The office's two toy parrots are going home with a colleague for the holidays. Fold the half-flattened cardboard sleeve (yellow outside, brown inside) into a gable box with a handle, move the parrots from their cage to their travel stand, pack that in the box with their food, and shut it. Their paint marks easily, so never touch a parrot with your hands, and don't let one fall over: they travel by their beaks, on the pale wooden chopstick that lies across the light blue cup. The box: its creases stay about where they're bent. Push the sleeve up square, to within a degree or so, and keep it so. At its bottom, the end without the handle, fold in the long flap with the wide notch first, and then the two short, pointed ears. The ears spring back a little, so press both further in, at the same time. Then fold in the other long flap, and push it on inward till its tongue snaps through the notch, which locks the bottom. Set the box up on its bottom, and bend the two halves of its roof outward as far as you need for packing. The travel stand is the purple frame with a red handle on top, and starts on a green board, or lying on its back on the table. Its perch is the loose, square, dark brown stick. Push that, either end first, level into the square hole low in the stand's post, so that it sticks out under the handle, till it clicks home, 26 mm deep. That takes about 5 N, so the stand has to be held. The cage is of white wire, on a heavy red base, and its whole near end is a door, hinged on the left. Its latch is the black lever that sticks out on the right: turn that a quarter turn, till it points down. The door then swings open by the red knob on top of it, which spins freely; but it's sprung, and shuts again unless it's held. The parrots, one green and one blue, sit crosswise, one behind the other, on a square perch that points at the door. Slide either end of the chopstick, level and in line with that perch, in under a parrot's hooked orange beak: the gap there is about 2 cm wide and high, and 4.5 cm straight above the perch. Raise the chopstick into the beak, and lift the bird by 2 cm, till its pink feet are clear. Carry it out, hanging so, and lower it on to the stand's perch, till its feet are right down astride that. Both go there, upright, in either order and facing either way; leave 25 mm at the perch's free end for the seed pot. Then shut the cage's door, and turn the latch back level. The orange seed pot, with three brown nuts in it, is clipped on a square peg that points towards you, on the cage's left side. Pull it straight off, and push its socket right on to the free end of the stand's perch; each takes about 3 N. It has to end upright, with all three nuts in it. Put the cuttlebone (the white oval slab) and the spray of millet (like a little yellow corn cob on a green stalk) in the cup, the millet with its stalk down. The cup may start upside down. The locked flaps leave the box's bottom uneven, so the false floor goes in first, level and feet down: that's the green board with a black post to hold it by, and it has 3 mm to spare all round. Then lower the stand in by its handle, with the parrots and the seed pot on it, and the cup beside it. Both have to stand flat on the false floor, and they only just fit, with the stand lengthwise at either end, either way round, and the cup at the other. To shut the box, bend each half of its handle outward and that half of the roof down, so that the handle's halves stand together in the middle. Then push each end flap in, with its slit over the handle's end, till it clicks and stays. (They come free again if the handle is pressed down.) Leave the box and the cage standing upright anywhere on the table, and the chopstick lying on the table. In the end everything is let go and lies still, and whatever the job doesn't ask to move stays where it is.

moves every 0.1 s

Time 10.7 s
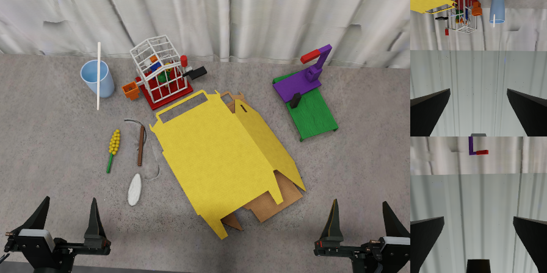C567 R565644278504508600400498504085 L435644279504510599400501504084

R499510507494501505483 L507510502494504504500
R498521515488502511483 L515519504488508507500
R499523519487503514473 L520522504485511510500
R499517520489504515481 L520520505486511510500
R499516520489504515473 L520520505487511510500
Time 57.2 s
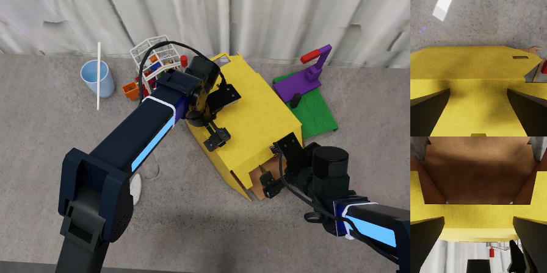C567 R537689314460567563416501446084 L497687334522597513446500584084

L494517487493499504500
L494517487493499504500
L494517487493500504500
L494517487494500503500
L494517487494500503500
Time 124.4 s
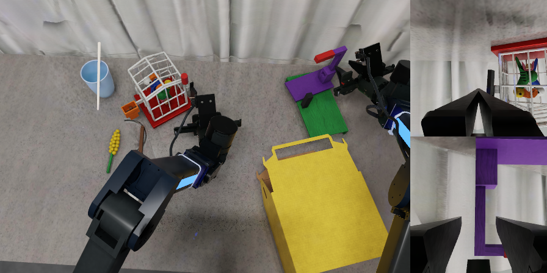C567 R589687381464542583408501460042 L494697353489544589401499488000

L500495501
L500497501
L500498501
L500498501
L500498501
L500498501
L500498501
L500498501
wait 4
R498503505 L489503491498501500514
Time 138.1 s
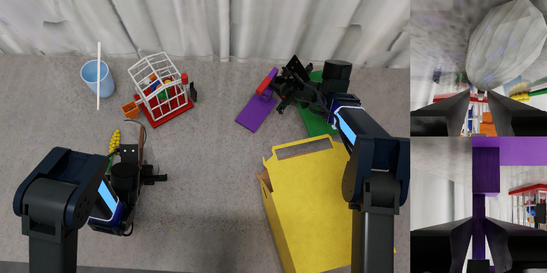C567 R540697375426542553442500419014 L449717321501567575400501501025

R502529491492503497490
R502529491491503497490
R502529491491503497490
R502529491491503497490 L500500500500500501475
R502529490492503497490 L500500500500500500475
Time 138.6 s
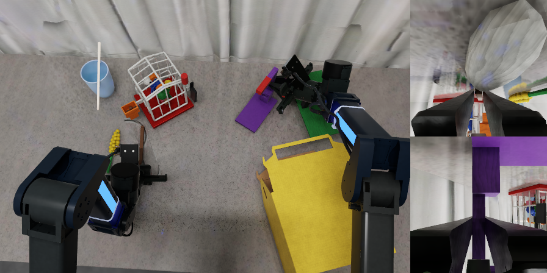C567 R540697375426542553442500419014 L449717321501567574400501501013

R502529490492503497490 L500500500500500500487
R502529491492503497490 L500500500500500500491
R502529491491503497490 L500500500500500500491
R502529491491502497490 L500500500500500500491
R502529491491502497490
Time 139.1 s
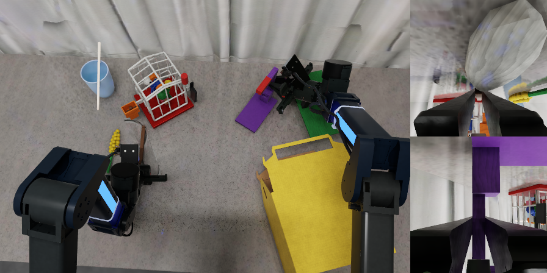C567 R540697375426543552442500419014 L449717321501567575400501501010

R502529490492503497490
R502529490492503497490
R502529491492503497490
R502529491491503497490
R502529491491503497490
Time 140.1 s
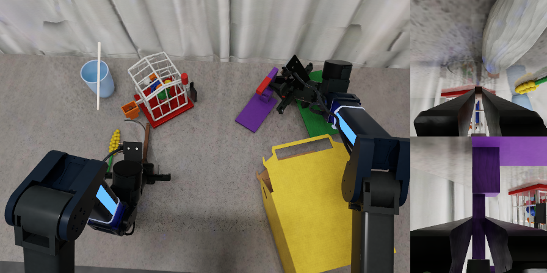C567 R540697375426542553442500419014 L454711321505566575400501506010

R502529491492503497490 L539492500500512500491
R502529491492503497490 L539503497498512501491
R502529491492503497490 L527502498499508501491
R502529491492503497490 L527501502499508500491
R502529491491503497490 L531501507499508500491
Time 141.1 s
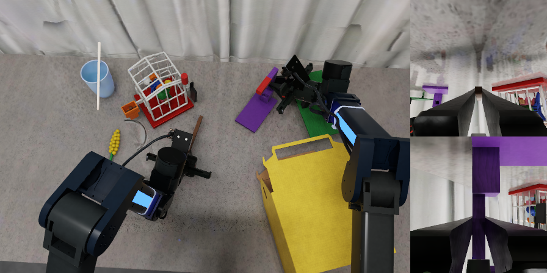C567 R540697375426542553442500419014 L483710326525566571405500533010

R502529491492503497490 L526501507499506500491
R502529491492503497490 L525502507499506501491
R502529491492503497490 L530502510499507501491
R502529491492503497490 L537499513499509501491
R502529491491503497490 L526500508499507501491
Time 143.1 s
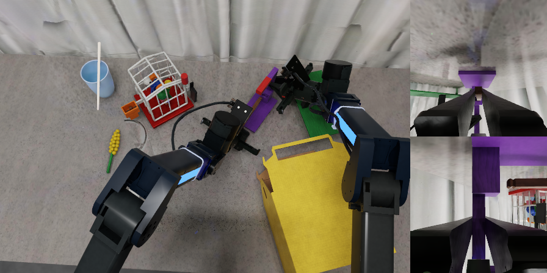C567 R540697375426542553442500419014 L520708344542566562418500557010

R502529491492503497490 L503502500
R502529491491503497490 L502502499
R502529491491503497490
R502529491492503497490
R502529491492503497490
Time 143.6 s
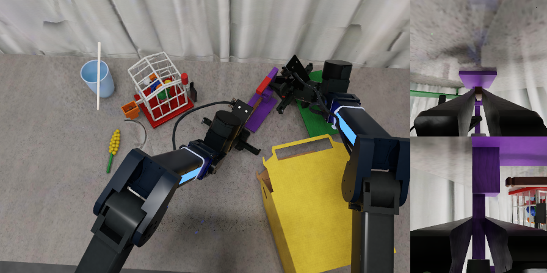C567 R540697375426542553442500419014 L520709344542567561418500557010

R502529491492503497490
R502529491491503497490
R502529491491503497490
R502529491492503497490
R502529491492503497490 L501500502
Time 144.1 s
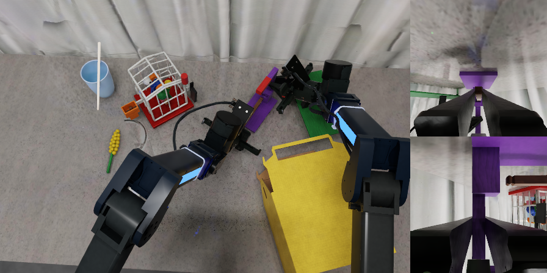C567 R540697375426542553442500419014 L521709344542567561418500557010

R502529491492503497490 L502500503500501500491
R502529491492503497490 L502500503
R502529491492503497490 L502500502500502500491
R502529491491503497490 L503500503
R502529491492503497490 L503500505
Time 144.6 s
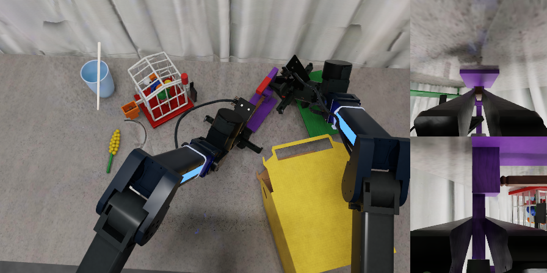C567 R540697375426542553442500419014 L522709345543567561419500558010

R502529491491503497490 L503500505
R502529491492503497490 L502500505
R502529490491503497490 L503501505
R502529491492503497490 L504501506
R502529491491503497490 L504500506
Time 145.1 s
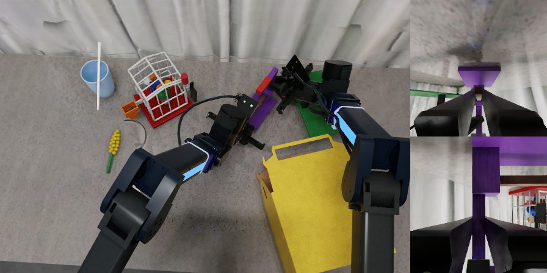C567 R540697375426542553442500419014 L524709348543567561419500558010

R502529491491503497490 L504500506
R502529491492502497490 L502500504
R502529491492503497490
R502529490492503497490
R502529491492503497490
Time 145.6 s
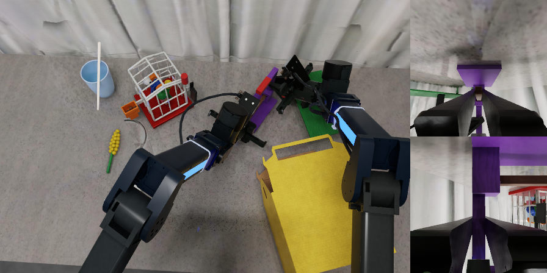C567 R540697375426542553442500419014 L525709349543567561419500558010

R502529491491503497490
R502529491491503497490
R502529491491503497490
R502529491492503497490
R502529491492503497490
R502529491492503497490 L502500503
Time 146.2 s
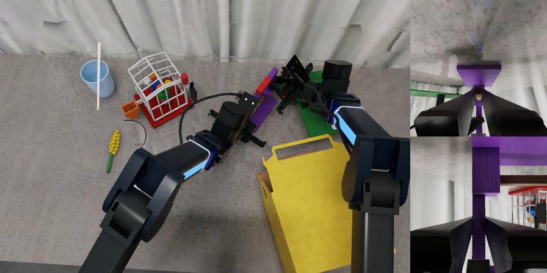C567 R540697375426542553442500419014 L525709349544567560419500559010

R502529491492503497490 L504500506
R498530488490501498490 L506494508502500499491
R494531484489500499490 L507489509503500497491
R494531484489500499490 L506489507503500497491
R492532482489499500490 L507486509505500497491
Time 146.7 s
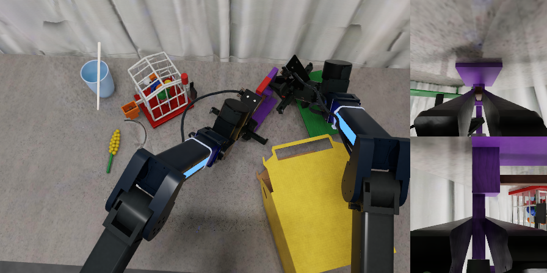C567 R540697375426542553442500419014 L526709351544567560419500559010

R490533481488498501490 L509482511506500496491
R488533479487498501490 L510480513507500495491
R488533479487498501490 L509480512507500495491
R486534477487497502490 L510478514507500495491
R484534476487497502490 L511476515508500494491
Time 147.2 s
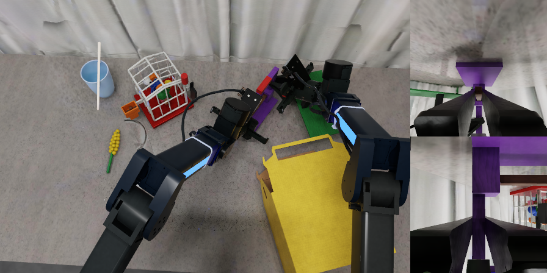C567 R540697375427542553441500419014 L526709352544567560419500559010

R482534475486496503490 L512474516509500494491
R480535473486495503490 L513472517510500493491
R479535472485494503490 L513470518510500493491
R479534472485494504490 L512470517510500493491
R478535471485494504490 L512471517510500493491
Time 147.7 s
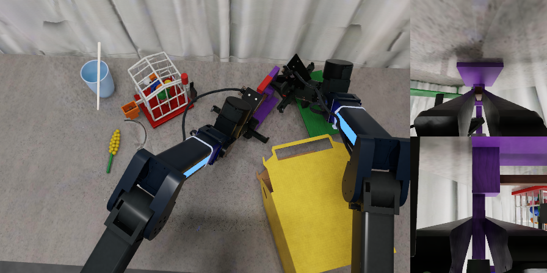C567 R541697376427542554440500420014 L527709352544567560419500559010

R478535471486494504490 L512471516510500493491
R478534471486494504490 L512471516510500493491
R478534471486493504490 L512471516510500493491
R478534471485493504490 L512471516510500493491
R478535471485493504490 L512470516510500493491
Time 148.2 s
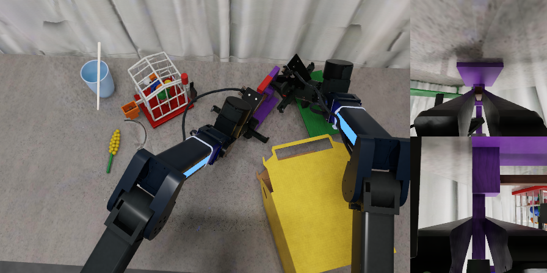C567 R541697376427542554440500420014 L527709352544567559419500559010

R478535471485494504490 L512470516510500493491
R478534471485494504490 L512470516510500493491
R478534471486494504490 L512471516510500493491
R475534468485493505490 L513467518512500492491
R472534467484492506490 L514463520513500491491
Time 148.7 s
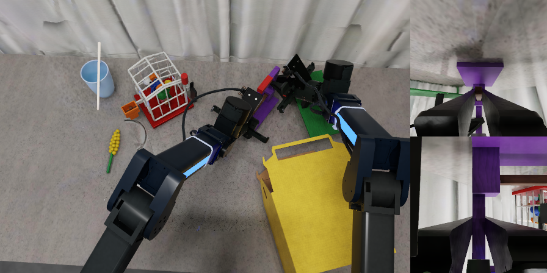C567 R541697376428542555440500420014 L527709352544567559420500559010

R470533465484491506490 L515460521514499491491
R470533465484491506490 L515460521513499491491
R468533464484490507490 L516458522514499490491
R466533463483489508490 L516456523515499490491
R464533461483488509490 L517453525516499489491
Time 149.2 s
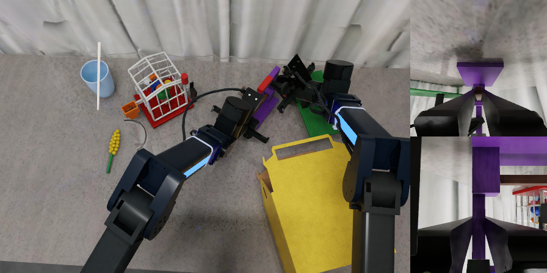C567 R541697376428542555440500420014 L527709352544567559420500559010

R462532460483488509490 L518451526517499489491
R462532460483488509490 L518450526517499489491
R462532460483487509490 L518451525517499489491
R462532460483487509490 L518451525516499488491
R462532460483487509490 L518451525516499488491
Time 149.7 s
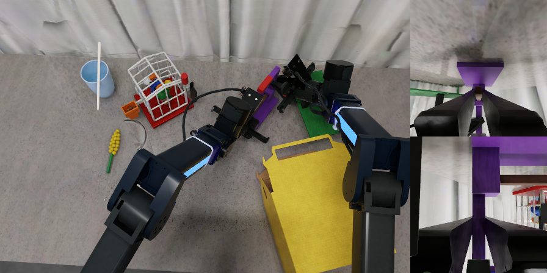C567 R541697376428542555439500420014 L527709352544567560420500559010

R462532460483488509490 L517451525516499489491
R462532460483488509490 L517451525517500489491
R462532460483487509490 L517451525517499489491
R462532460483487509490 L518451526516499489491
R462532460483487509490 L517451525516499489491
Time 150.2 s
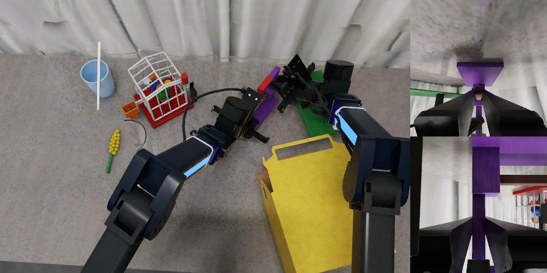C567 R541697376428542555439500420014 L527709352544567560420500559010

R462532460483488509490 L517451525516499489491
R462532460483487509490 L517451525516499489491
R472531468485491506490 L512464518512499491491
R483529476487495503490 L508477511508500494491
R482530476487496503490 L508477511508500494491
R492530484489499500490 L503488505504500497491
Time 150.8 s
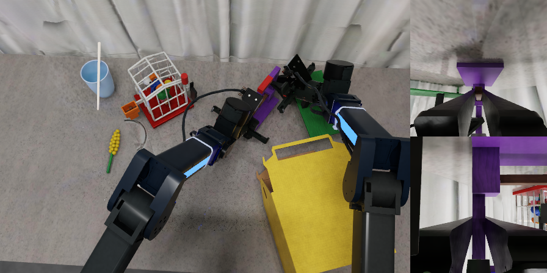C567 R541697376428542555439500420014 L527709352544567560420500559010

R502528492491503497490 L499500498500500500491
R503529492491503497490 L499500498
R502529492491503497490 L499498499500500500514
R502529491491503497490 L500498499500500500512
R502529491491503497490 L500498499499500500510
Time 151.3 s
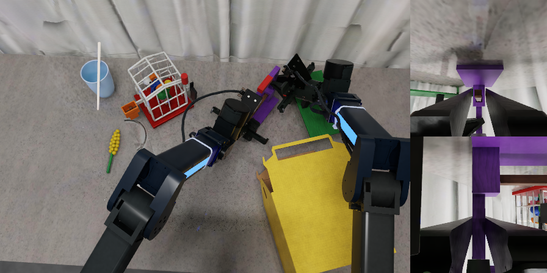C567 R541697376428543554440500420014 L527709352545566560420500559020

R502529491491503497490 L500497500
R502529491491503497490 L500496500
R502529491491503497490 L501495501
R502529491491503497490 L501495501
R502529491491503497490 L501495501
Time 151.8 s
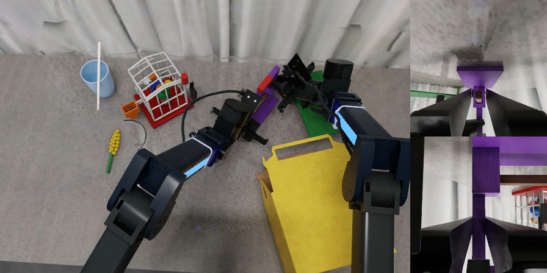C567 R541697376428543554440500420014 L526710351544567559420500560021

R502529491491503497490 L495484494
R502529491491503497490 L489472486
R502529491491504498490 L490469488
R502529491491504498490 L484471494
R502529491491503497490 L475476495
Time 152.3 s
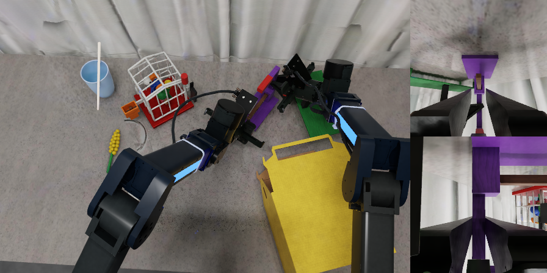C567 R541697376428543554440500420014 L521700345545567559420501560021

R502529491491503497490 L478480496
R502529491491503497490 L475479501
R502529491491503497490 L473482501
R502529491491503497490 L476483500
R502529491491503497490 L486487501
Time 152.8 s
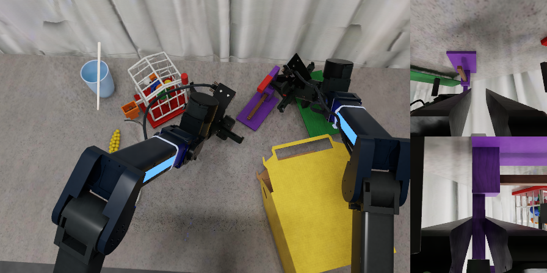C567 R541697376428543554440500420014 L508693346544567560419501559021

R502529491491504497490 L490489501
R502529491492504498490 L490490499
R502529491491504498490 L488490500
R502529491491503497490 L489491500
R502529491491503497490 L491494500
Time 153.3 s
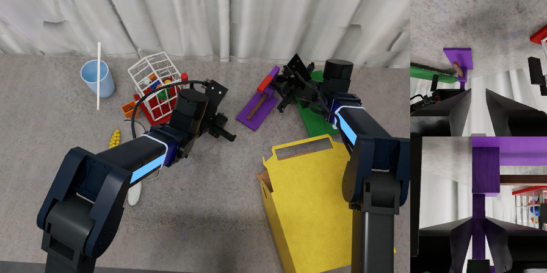C567 R541697376428542554440500420014 L504689346545566560419501559021

R502529491491503497490 L493494499
R502529491491503497490 L493494499
R502529491491503497490 L494494499
R502529491491503497490 L493494499
R502529491491503497490 L496495499
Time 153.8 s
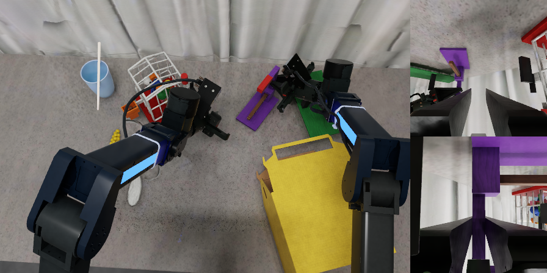C567 R541697376428543554440500420014 L500688346545566560419501559021

R502529491491504497490 L498496500
R502529491491504497490 L500497499
R503529491491503497490 L501497499
R502529491491503497490 L501497499
R502529491491503497490 L500497500
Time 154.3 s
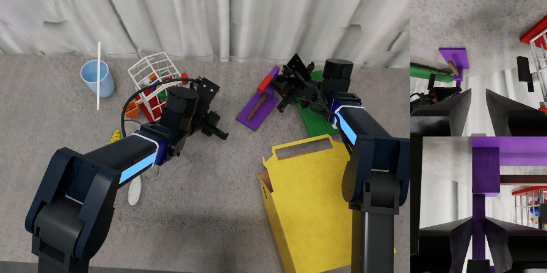C567 R541697376428543554440500420014 L500688346545566560419501559021

R502529491491503498490 L500497500
R502529491491503498490 L501498499
R502529491491503497490 L501497500
R502529490491504497490 L500497500
R502529490491504497490 L500497500
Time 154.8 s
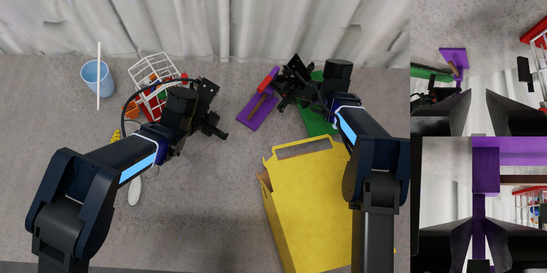C567 R541697376428543554440500420014 L500688346545567560419501559021

R502529491491503497490 L501497500
R503529491491503497490 L501497500
R503529491491503497490 L501497500
R503529491491503498490 L501497500
R502529491491503498490 L500497500
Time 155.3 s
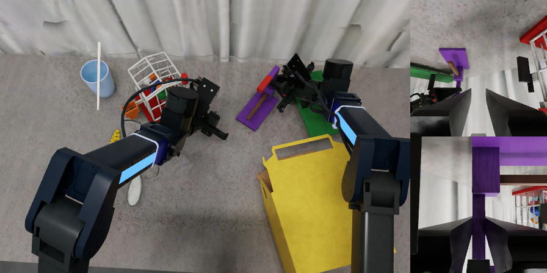C567 R541697376428543554440500420014 L500687346545567560419501559021

R503529491491503498490 L500497500
R502529491491503497490
R502529491491503497490
R502529490491504497490
R503529490491504497490
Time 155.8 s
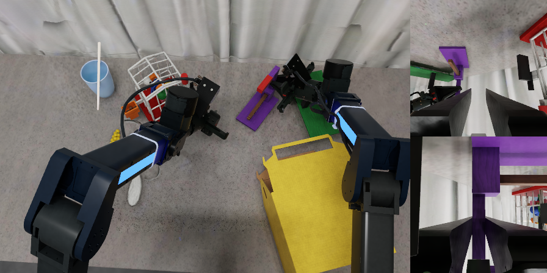C567 R541697376428543554440500420014 L500687346545566560420501559021

R503529491491504497490
R502529491491503497490
R502529491491503497490
R502520494494502498490 L485498498500496500500
R501510497497501499490 L470496497501493500500
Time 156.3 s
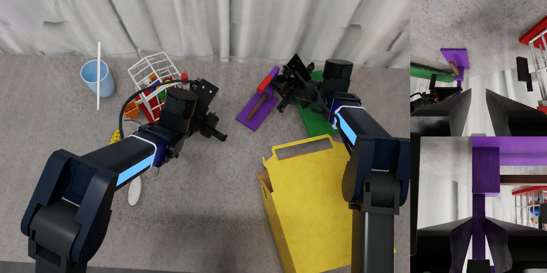C567 R541697376428543554440500420014 L498687344544567560419501559021

R500502500499500500490 L463493498501491500500
R500503500 L473494503502493500500
R499504499499500500529 L475495501501493500500
R499504498500499501529 L470495498501492500500
R499504498500499501523 L463493498501490500500
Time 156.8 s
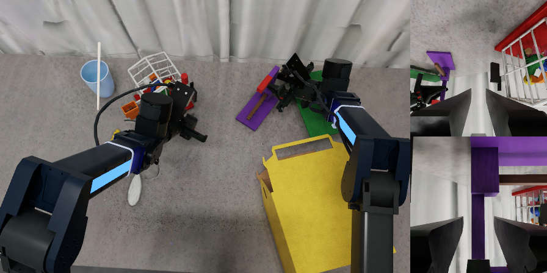C567 R540697376428544554440499420037 L485685343538567564414500551021

R499504498500499501505 L473494502501492500500
R499503498 L474494501501492500500
R499503499 L470495498501492499500
R499503499 L462493498501490499500
R499502499 L473495501501492500500
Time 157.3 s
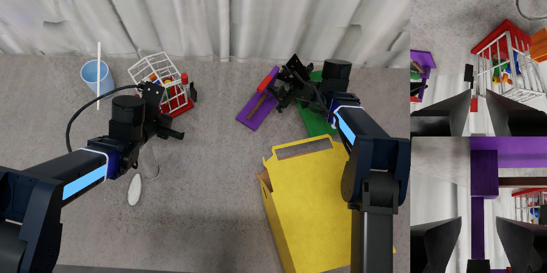C567 R540698376428544554440499420042 L469682342529566569408500539021

R508494489500498500500 L475495502501492500500
R516488479500497500500 L470497501501491500500
R523481475501496500500 L461496501501489500500
R516484485503497500500 L472497502501492500500
R503487480502492499484 L475498505501492500500
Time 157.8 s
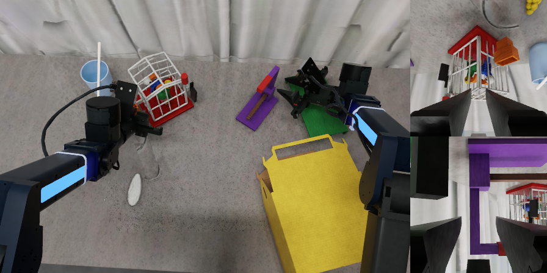C567 R548693369427544552441499419042 L454681343519566573403499526021

R493487472501488498484 L470500508501490499500
R490482466501485499490 L462501509501488499500
R493486478502489499500 L472501507501491500500
R494489477501489499500 L476504509501491500500
R493488472500488499500 L472506514501489500500
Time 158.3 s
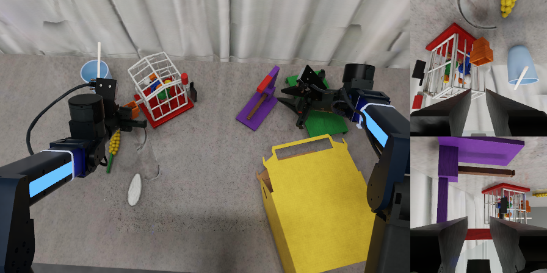C567 R544687356421548538457500410026 L442681346510565576401500513021

R491483466500485499500 L464508516501486500500
R493487477501490500500 L473506511501489500500
R490490477501490500500 L476506511501490500500
R486488473501488499500 L472507515501489500500
R482485468501485499500 L464508517501486500500
